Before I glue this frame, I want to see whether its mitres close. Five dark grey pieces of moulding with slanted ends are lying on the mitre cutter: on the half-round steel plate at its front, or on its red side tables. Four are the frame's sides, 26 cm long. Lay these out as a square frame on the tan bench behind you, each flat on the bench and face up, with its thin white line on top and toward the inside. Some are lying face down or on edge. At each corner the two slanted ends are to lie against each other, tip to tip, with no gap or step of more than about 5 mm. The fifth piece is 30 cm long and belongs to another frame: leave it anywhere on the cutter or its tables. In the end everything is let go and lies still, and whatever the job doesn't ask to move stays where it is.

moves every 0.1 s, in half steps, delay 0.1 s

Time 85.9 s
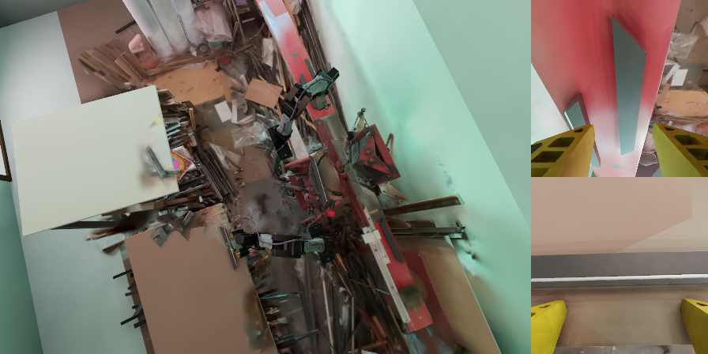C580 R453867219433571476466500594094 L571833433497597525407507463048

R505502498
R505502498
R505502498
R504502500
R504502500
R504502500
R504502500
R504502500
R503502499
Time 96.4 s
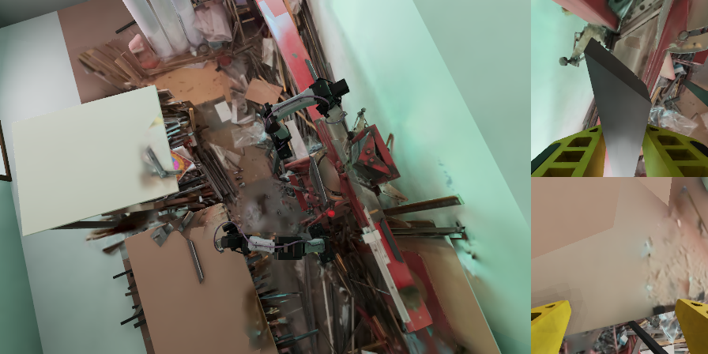C580 R446857237449584519467460586087 L580783380543590498426534441027

R541410554536494496500 L475462409477524481490
R545412556536494495500 L475470409477528483490
R542412552534494494500 L474478411479530483490
R544410553535494492500 L467484408478532485490
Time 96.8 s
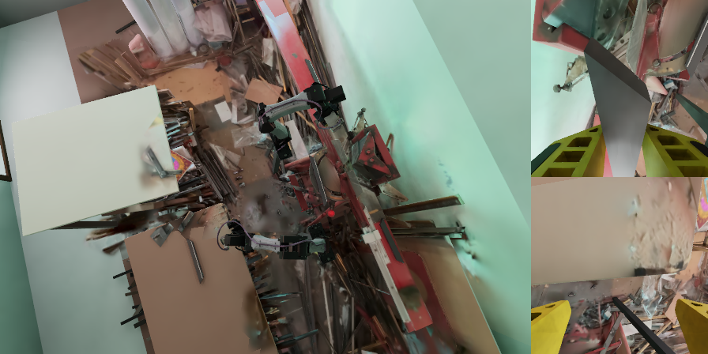C580 R456854244459586531460453579087 L577781367545588483421531448027

R548410553536494490500 L462486408475534486490
R548414548533492491500 L464484416477532487490
R554414549532492489500 L457484417475532488490
R556414549533492487500 L450484417474534490490
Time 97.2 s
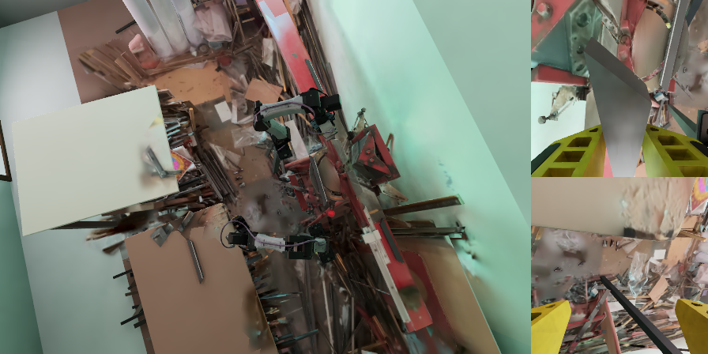C580 R464850249468586540454449572087 L572782356542585469414527456027

R551416545530492488500 L452484424474532490490
R555414547531492486500 L445482425474534490490
R559416546532490482500 L439484425473536492490
R557420541529490485500 L442484433475532493490
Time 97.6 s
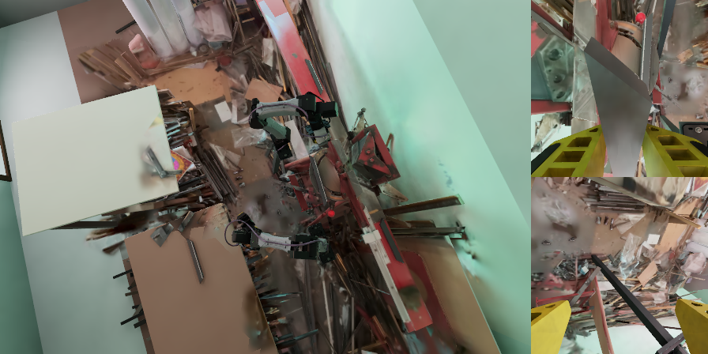C580 R474845255478584550445447565087 L565782346535582455408522468027

R562418541531490482500 L440484434472534494490
R565416542531490480500 L437484435470534495490
R556420538528490483500 L445484443472530496490
R562420539529490481500 L458482437470530495490
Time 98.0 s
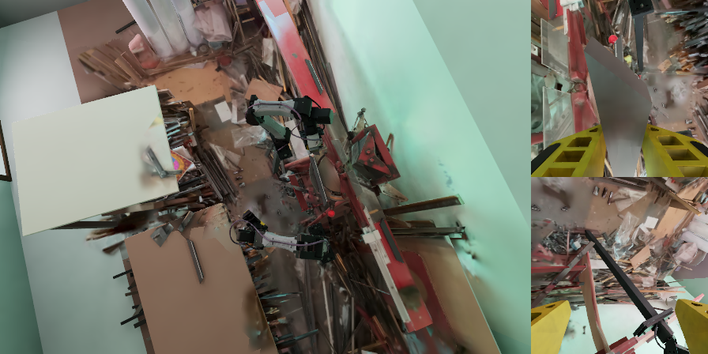C580 R486840261490580559434450555087 L555784335522577441403515483027

R569418539528490477500 L471482429467528496490
R562424534525490480500 L480482435470524495490
R561424532525490480500 L496486426469520497490
R563424531526490478500 L509486416467516498490
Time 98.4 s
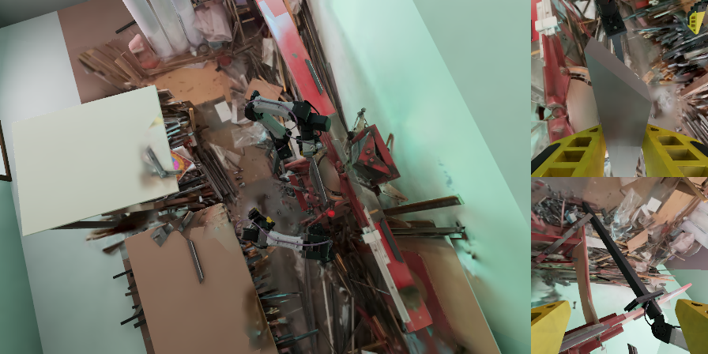C580 R494835264498575566426455549087 L550785328512573432401510493027

R564426529526490478500 L513488409466516500490
R562424528524490477500 L511488404465514502490
R562426528524490477500 L505482401463514503490
R563426526523490474500 L499482397463514503490
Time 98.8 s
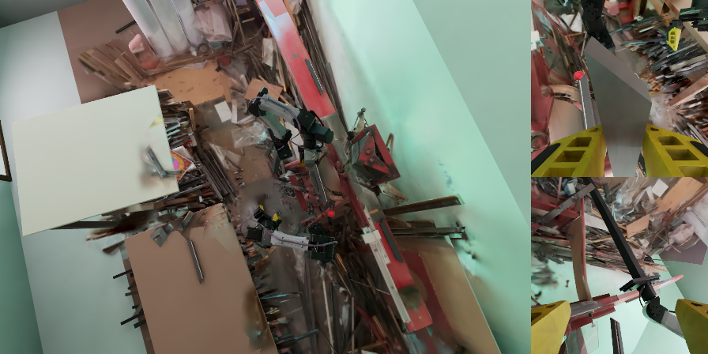C580 R504829268507569572417463542087 L550791314499567426400500501027

R550436521520492482500 L501472423466510500490
R542438518518492486500 L491468424466510500490
R540442518516492487500 L479470421464514504490
R545440517516492485500 L463480411465518508490
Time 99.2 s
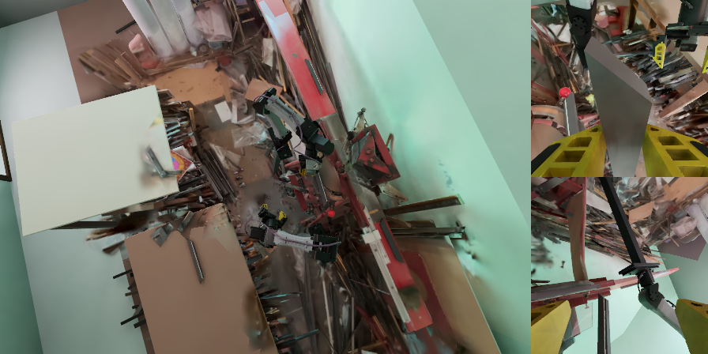C580 R510825270512563577412471538087 L548793303491560421400493506027

R537444516515492489500 L472478427468514505490
R529448513514494492500 L468472432468514505490
R524452511513494494500 L457466432467516507490
R522454510512494496500 L444472429466520511490
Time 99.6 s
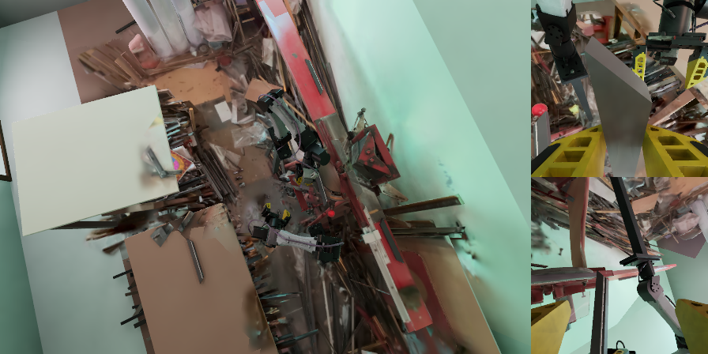C580 R514823271515560579410476536087 L543797294481556419402484512027

R521456508511496498500 L454472442470516510490
R516458508508496501500 L458468452471514508490
R512460507507496503500 L462460460470512506490
R510462506507496505500 L460460465471514504490
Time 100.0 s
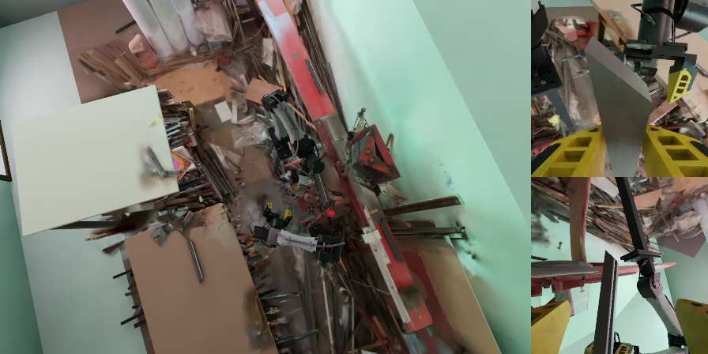C580 R516822272517558580408479534087 L534800286470549418405475520027

R509462505509496505500 L465464469473512503490
R509464505509498505500 L472462472474512501490
R507468505506498507500 L476462478477510500490
R503478503505498504500 L479462481477510498490
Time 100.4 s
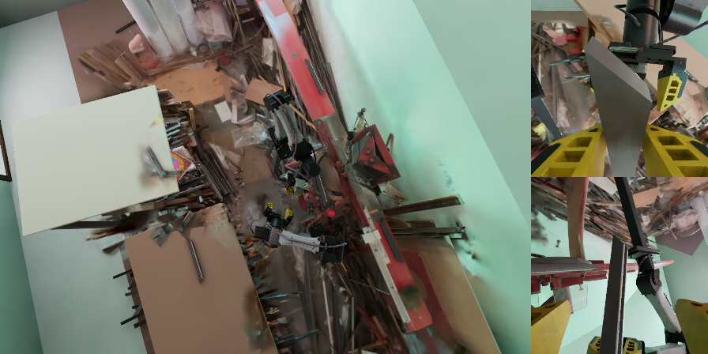C580 R517819272515557581408477533087 L530801283465546418407470523027

R501490503 L478462485477510498490
L477464487477510498490
L477468487479510498490
L481466488480508497490
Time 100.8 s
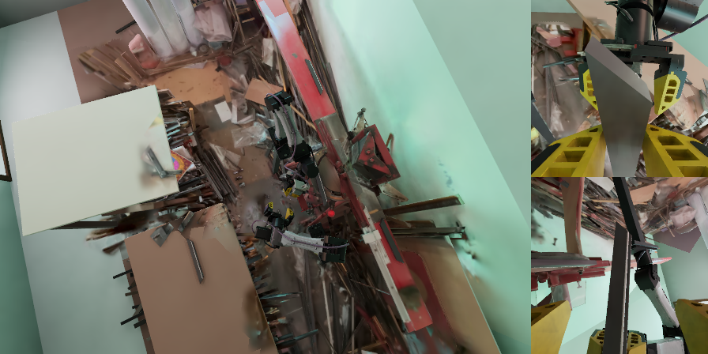C580 R517817272514555582408476532087 L527801282462543418409468526027

L486464491479508494490
L490464492479506494490
L494464493479506492490
L494464493479506492490
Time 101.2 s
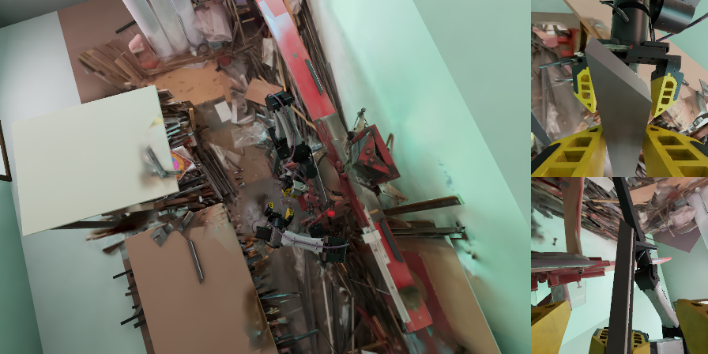C580 R517817272514555582408476532087 L526801281461542418409467526027

L493462495479506492490
L494462493479506492490
L493466495483506494490
L494472498485504494490
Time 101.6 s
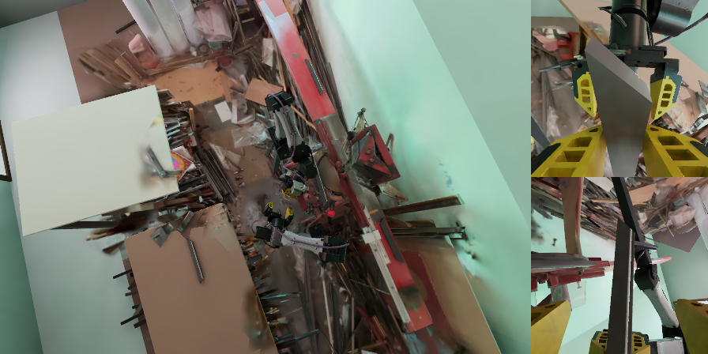C580 R517817273514555582408475532087 L526799281460540417410469529027

L496478499489502496490
L498486499493502495490
hold
hold
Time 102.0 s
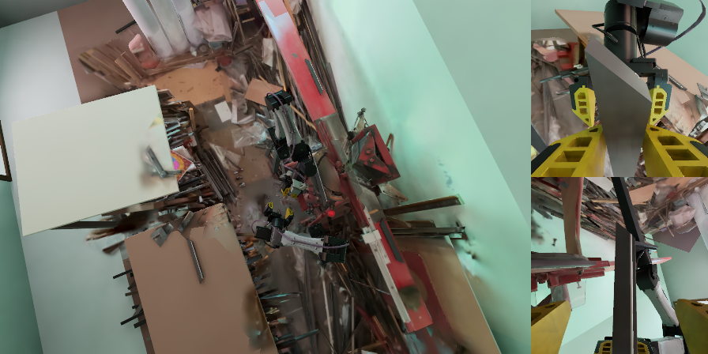C580 R517817273514555582408475532087 L525796280459536416409472532027

hold
R505502515
R508502529499500502500
R512502541
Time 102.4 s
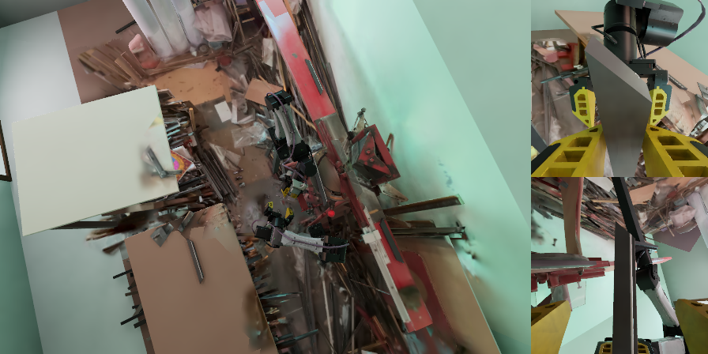C580 R517817274515555582409476533087 L525796280459536416409473532027

R506496541500498506500
R497492535501494509500
R492492527501494509500
R490494520500494506500
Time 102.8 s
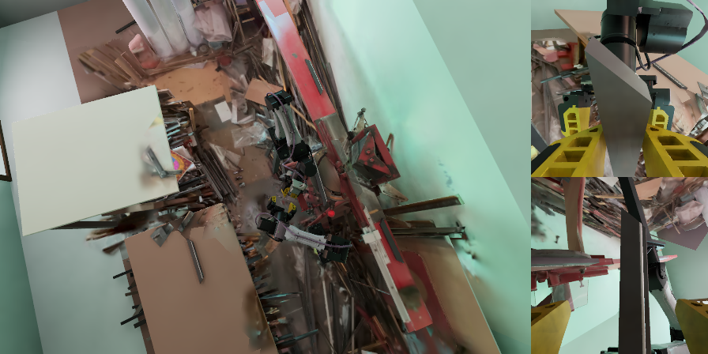C580 R521818281517555582409476535087 L525797281459536416409472532027

R489494517500494506500
R492496516499494508500
R494496515499494508500
R494494517499494508500
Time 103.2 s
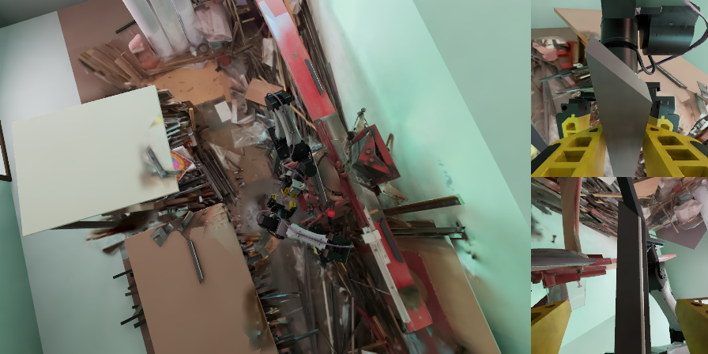C580 R522819284516554582409476534087 L525797281459537416409472532027

R489492511499494508500
R487492506499496508500
R487492499498496506500
R489494500498496506500
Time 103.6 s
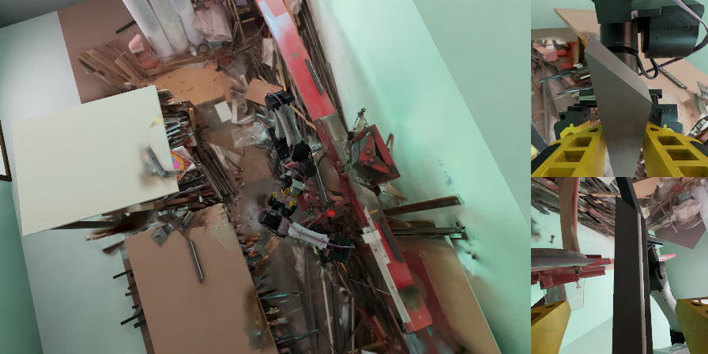C580 R522819285515554583409475533087 L525797280459537416409472532027

R489494500498496506500
R489492500498496506500
R491492501500498506500
R494492500500498506500
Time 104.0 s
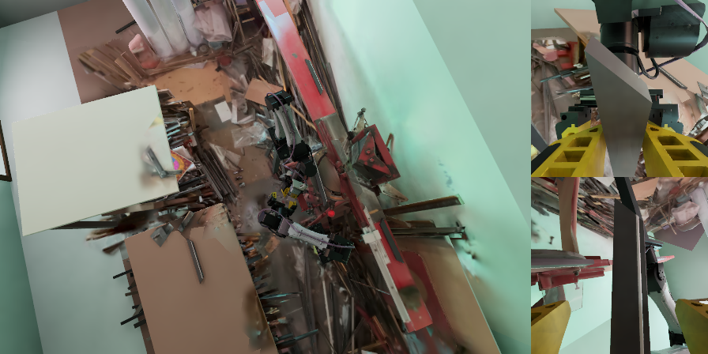C580 R521819285514555582409475533087 L525797280459537416409472532027

R495494502
R497496501
hold
R500498500500500500460
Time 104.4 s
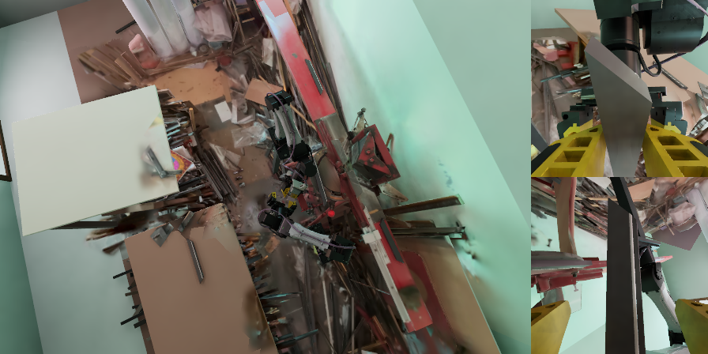C580 R521818285512555582409473532087 L525797280460537416409472532027

R500500500500500500460
R500500500500500500460
R500498500500500500460
R500498500500500500462
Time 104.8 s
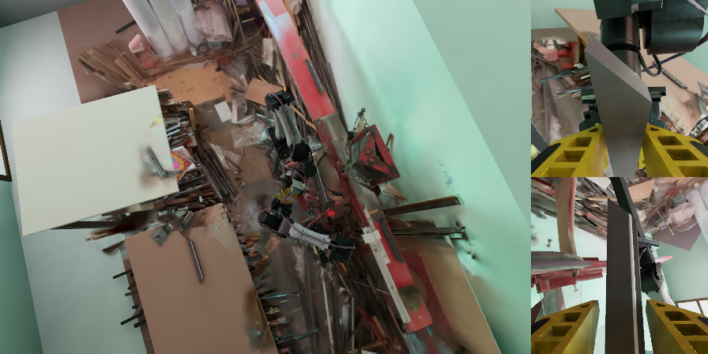C580 R521818285512556582409473532033 L525797280460537416409472532027

R500498500500500500474
R500500500500500500474
R500500500500500500474
L499500502499500502540
L499500502499500502540
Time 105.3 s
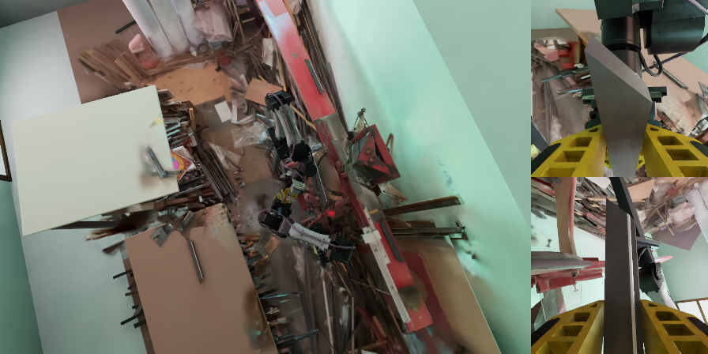C580 R521818285512556582409473532027 L525797280460537416409473532030

L499500502499500502540
L499500502499500502522
R500500496 L503500510500500500517
R497500490 L506498517502500501508
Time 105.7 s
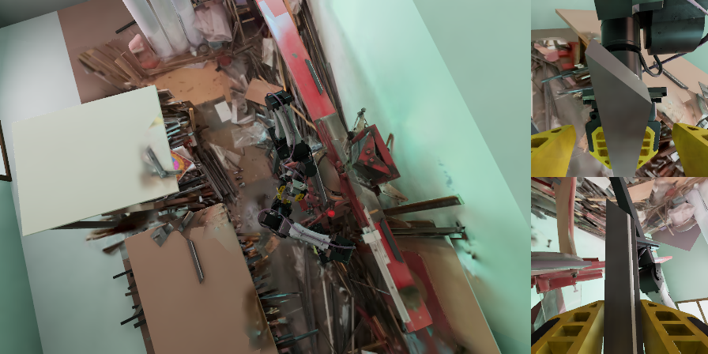C580 R521818285512556582409473532027 L525796280460536416409473532085

R491502479 L514498535
R485504471499502502490 L524500554
R466508459498502510490 L539506566507496494461
R456514458499502515490 L546516571510494491461
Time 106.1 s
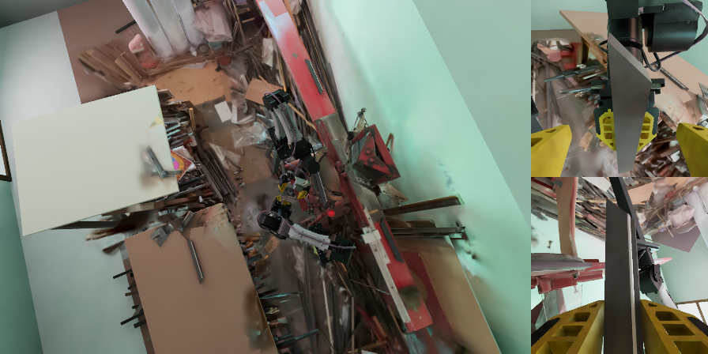C580 R519818283511557582409472531027 L529795284462536415408473529078

R465516467498504512490 L530520556511498494478
R462522471494506517490 L534526551516496491500
R453524471491506522490 L541528550519494488500
R444526468490504526490 L553530552520490486500
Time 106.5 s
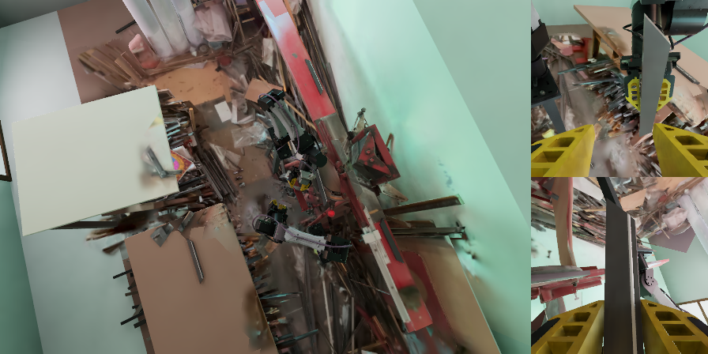C580 R513819277506559581412465533027 L539797293470542414405477522048

R437530463487502529490 L555536557525488486500
R433532464485502533490 L553546563530488488500
R427532461485504535490 L555548570533488487500
R443526470487504527490 L537540555527494491500
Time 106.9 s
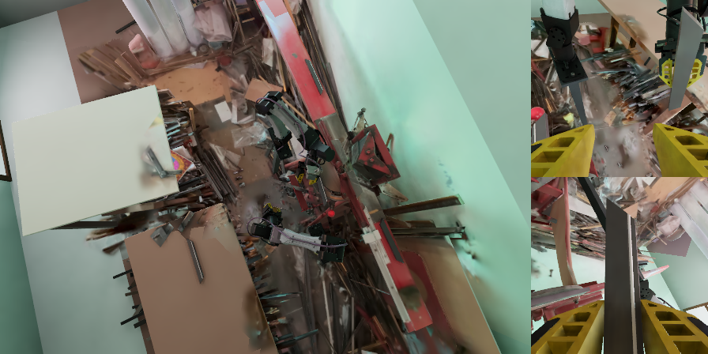C580 R505822273500563577417457535027 L549799299480550416402482512048

R442526467485504528490 L527538564528496494500
R439526464484504530490 L523538573532498495500
R428530458483502532490 L531538587536494495500
R439526464486502527490 L516532570530498499500
